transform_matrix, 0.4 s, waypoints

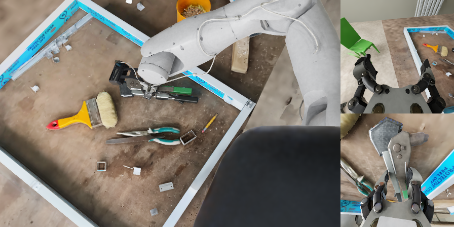R 453 -283 40, 18 -1 -98, 21 -98 5, 49. L 457 338 259, 92 -27 -27, -27 -96 4, 121. Camera 211 25 945, 15 -28 -95, -88 -48 0
right matrix: 0.961 0.213 0.176 0.453 0.218 -0.976 -0.007 -0.283 0.171 0.045 -0.984 0.040; gripper: 0.049
left matrix: 0.274 -0.271 0.923 0.457 -0.038 -0.962 -0.271 0.338 0.961 0.039 -0.274 0.259; gripper: 0.121

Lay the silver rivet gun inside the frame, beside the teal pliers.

right matrix: 0.960 0.219 0.177 0.454 0.226 -0.974 -0.017 -0.285 0.168 0.056 -0.984 0.026; gripper: 0.005
